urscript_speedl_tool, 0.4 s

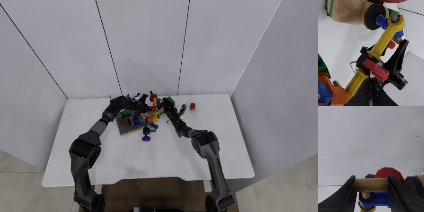R 31 913 649, -45 -6 89, -7 100 4, 34. L -58 842 550, 62 72 31, 39 -63 67, 0. Camera 1071, 0 83 56, 100 1 0

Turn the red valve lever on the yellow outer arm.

speedl(in_tool([0.000, 0.000, 0.000, 0.00, 0.00, 0.00]), a=5) # right
rq_move(174) # right
speedl(in_tool([0.015, -0.001, 0.009, 0.00, 0.00, 0.00]), a=5) # left
rq_move(255) # left
